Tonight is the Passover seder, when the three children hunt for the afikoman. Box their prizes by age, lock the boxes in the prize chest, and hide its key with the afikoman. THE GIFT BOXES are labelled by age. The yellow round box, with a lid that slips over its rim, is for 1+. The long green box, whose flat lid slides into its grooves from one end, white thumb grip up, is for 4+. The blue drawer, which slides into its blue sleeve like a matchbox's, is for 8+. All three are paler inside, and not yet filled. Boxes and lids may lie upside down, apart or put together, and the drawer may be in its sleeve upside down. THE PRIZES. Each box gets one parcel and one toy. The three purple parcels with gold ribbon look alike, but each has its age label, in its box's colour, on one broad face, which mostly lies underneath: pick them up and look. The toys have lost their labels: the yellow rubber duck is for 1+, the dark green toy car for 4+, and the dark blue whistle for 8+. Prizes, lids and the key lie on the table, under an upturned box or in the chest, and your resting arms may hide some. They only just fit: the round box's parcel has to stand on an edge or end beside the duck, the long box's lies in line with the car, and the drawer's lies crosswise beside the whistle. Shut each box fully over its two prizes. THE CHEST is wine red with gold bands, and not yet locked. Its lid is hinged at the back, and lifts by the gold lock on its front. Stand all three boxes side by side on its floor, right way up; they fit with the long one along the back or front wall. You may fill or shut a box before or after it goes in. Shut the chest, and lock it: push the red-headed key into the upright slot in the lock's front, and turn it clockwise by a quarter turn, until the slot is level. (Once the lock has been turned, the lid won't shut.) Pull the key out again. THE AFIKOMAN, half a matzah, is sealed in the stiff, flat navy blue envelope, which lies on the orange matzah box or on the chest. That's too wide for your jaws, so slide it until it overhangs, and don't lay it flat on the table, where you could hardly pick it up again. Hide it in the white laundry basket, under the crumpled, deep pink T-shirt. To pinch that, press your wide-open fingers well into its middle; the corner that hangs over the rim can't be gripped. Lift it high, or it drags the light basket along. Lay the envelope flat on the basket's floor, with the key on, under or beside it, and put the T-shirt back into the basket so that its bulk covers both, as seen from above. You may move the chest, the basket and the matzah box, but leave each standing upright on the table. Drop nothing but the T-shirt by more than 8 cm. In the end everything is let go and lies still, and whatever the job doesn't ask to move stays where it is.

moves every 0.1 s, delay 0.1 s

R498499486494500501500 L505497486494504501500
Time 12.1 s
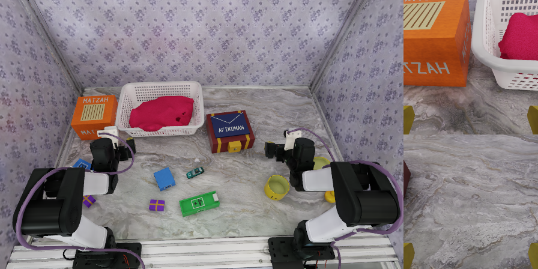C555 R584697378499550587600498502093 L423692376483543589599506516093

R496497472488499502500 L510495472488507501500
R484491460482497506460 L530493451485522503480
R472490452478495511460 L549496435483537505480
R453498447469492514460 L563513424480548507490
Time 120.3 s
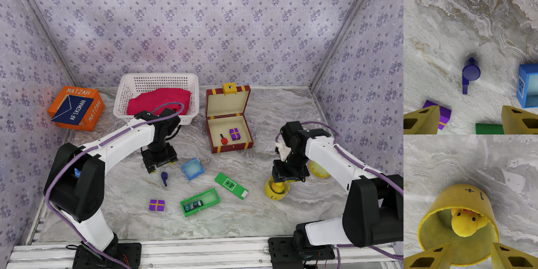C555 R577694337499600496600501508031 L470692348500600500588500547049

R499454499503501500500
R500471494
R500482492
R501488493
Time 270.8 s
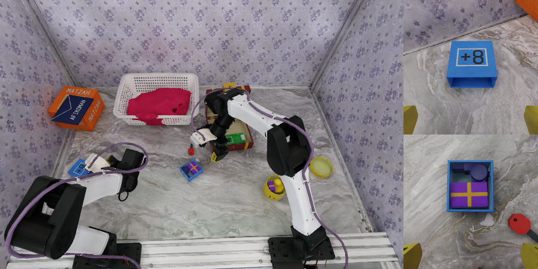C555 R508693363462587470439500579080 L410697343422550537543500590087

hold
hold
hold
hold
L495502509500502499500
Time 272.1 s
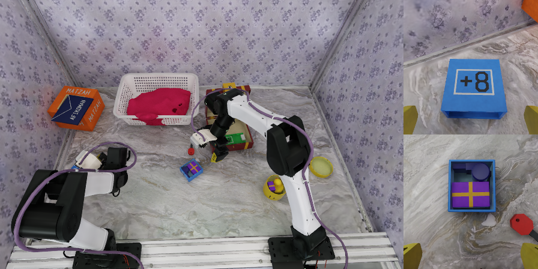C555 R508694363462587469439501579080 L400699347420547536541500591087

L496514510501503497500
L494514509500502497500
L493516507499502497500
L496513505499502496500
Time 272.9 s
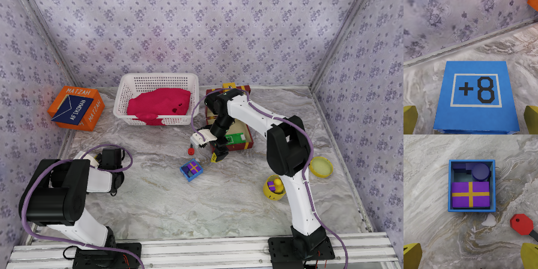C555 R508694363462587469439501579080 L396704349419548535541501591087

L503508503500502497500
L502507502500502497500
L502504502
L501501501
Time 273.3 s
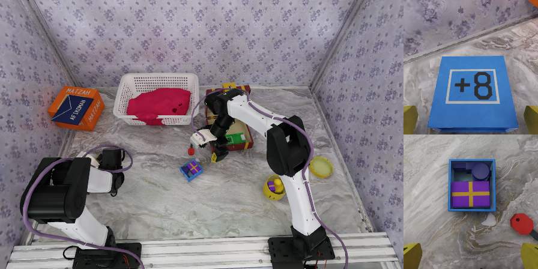C555 R508694363462587469439501579080 L396705350421549536542501591087

hold
hold
hold
hold
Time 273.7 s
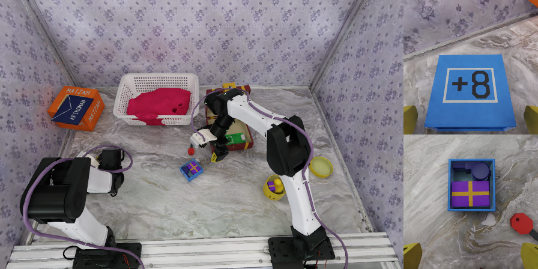C555 R508694363462587470439501579080 L397706350422550537543500590087

R500501500 L500500500500500500471
L500500500500500500471
L500500500500500500485
L500500500500500500493
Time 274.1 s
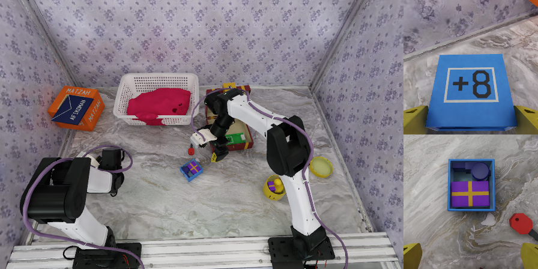C555 R508694363462587470439501579080 L397706350422550537543500590067

R492510499501501501500 L499490496497500500493
R485520499503501502500 L499481492494500500493
R481530494 L500468496497500500490
R480535490501501501500 L500458504502499501490
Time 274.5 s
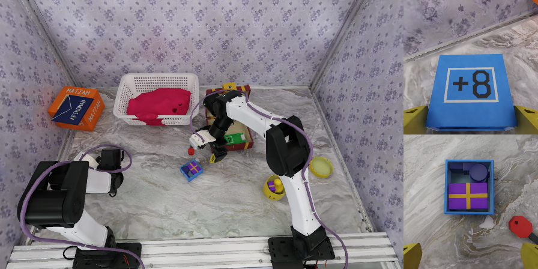C555 R507697362462587470438500579080 L397704348422551536543501590067

R483530493 L500468507
R487525497501502501500 L499481504
R491523497500502501500 L499492499
R492522495499502500500 L499492500
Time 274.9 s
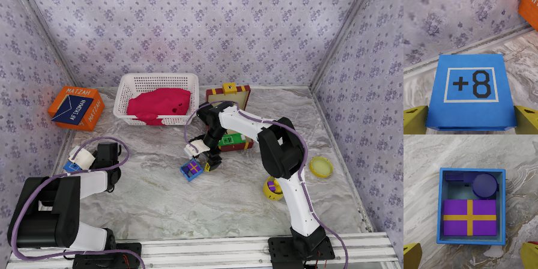C555 R502705359462588470437500578080 L397697350422550537543499590067

R494517495 L499491502
R496512496 L499490503
R498507498 L499490503
R499505499 L499491503
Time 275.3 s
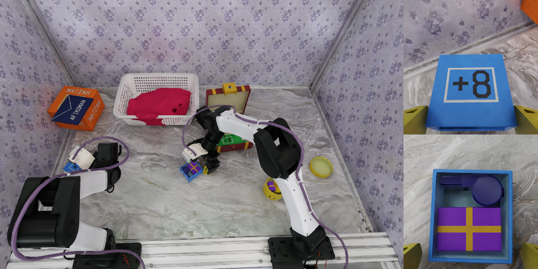C555 R501708357463588469437501578080 L397697349422551536543501590067

R499505499 L499494501
R499505499 L499497500
R499503499 L499498499
L499498500
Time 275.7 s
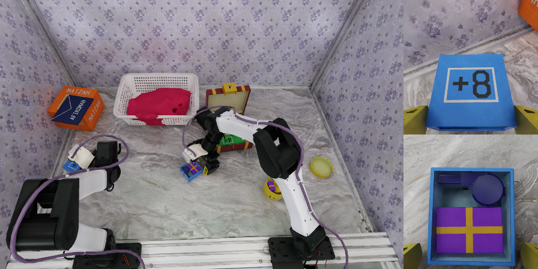C555 R501710357463588469438501578080 L397695350422551537543500590067

L500498500
hold
hold
hold
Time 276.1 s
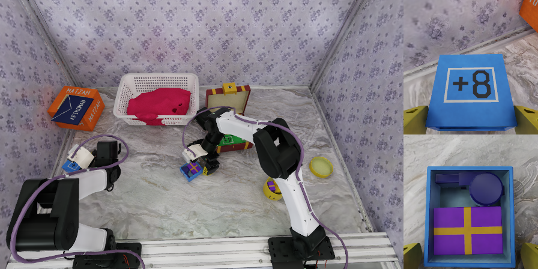C555 R501710358462588470439501579080 L396695350421550536542501591067

hold
hold
R500499499500500500472
R500499499500500500472
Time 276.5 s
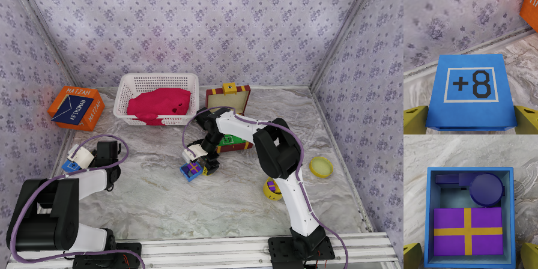C555 R501710357462588470439501579074 L396695350421550536542501591067

R500499500500500500485
R500498500500500500492
R500498500500500500492
R500498500500500500492
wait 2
R501486495498499500490 L518507497489516493490
R504474491496499499490 L536514493477531488490
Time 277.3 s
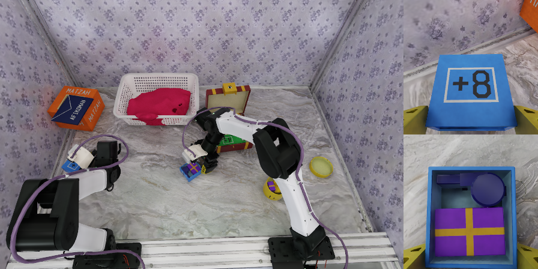C555 R501710357462587469439501579061 L396694350421550536542501591067

R497460497493499503490 L560513492472551483490
R489448506492499508490 L578517489468567481490
R476453515493499513490 L587517487472576483490
R473474514491499513490 L591517484478582486490
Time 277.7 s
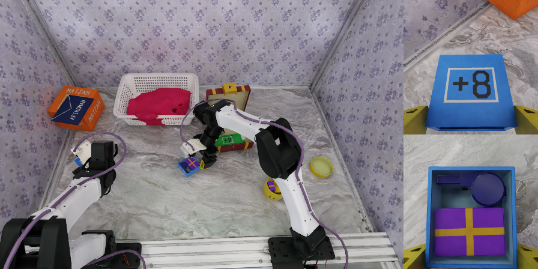C555 R498699359459586468438500579061 L409690350448565555575504567067

R479497502490498507490 L593515483487584488490
R483506493492498503490 L593511482495585489490
R490501490494498502490 L590505483506583490490
R492494493497499503490 L589498484515582490490
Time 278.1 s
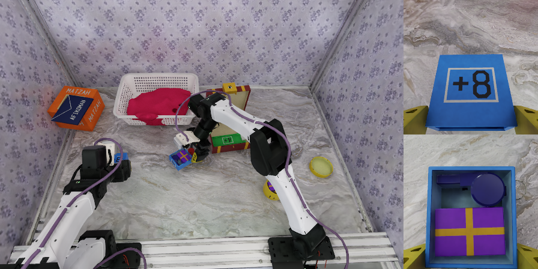C555 R491698362454581464438500578061 L432690348500574567600499501067

R494493496497500503490 L586496484523578489490
R497494499497500502490 L582490486530574486490
R498495499498500502490 L566496488525558486490
R498495499498500502490 L551500487520544487490
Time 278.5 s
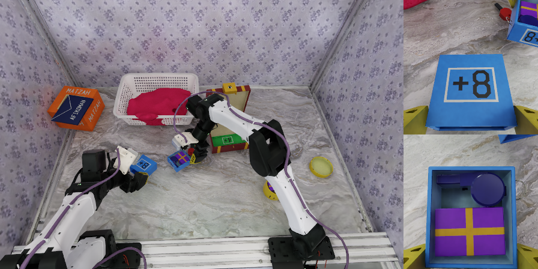C555 R490697361454581463437500578061 L452692345549565558579495439067

R499498499498500502490 L535496490515529489490
L525494491512520491490
L520493492509515492490
L518496491506513493490
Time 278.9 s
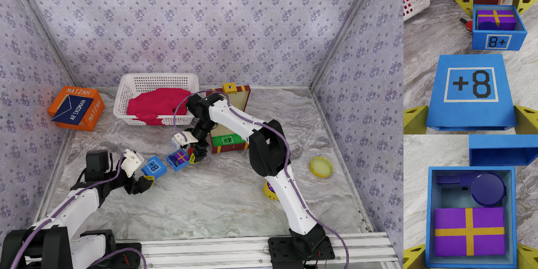C555 R489696360453579461437500578061 L458692345563556553565499424067

L516498490504512493490
L516499489503512494490
L513499490502510494490
L511498492501508495490
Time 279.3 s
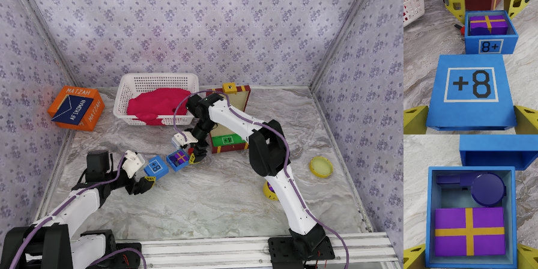C555 R489696360453579461437501578061 L460692344567554551561501420067

L508496495501505496490
L505497496500503497490
L503498497
hold
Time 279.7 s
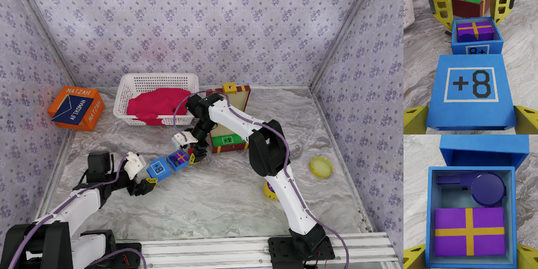C555 R489696360453579461437501578061 L462691343571551549556500417067

hold
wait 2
R497499499
R493499498
R491499497
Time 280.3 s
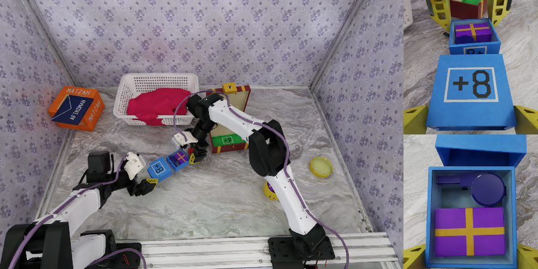C555 R489696360453579461437501578061 L463691342572550548556500417067

R490500496
R491503496
R492504499
R494505501
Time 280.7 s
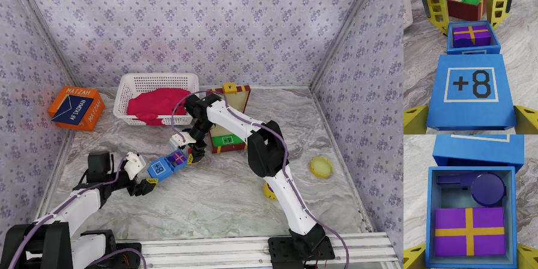C555 R487696359453579461436499577061 L463691342572550548556500417067

R494505503
R494504503 L499502500
R494504504
R493503501
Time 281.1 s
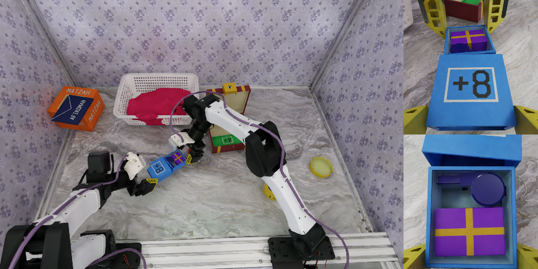C555 R486697360453579461436500577061 L463691342572550548556500417067

R491502499500503499490
R491500497501505497490
R490499496503506496490
R490496493505506495490
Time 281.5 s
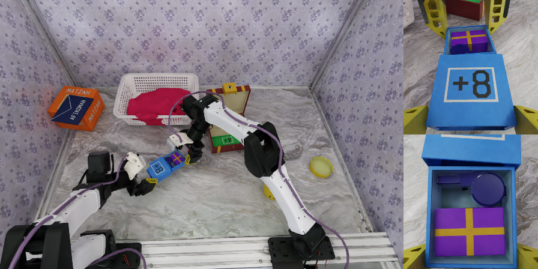C555 R485698359453579460437502578061 L462692342571551549557500418067

R491492492507505494490 L501498500
R493488497509504495490 L502494503504502498490
R495487501509504497490 L502492505505502498490
R498489504507504498490 L502493505505501499490
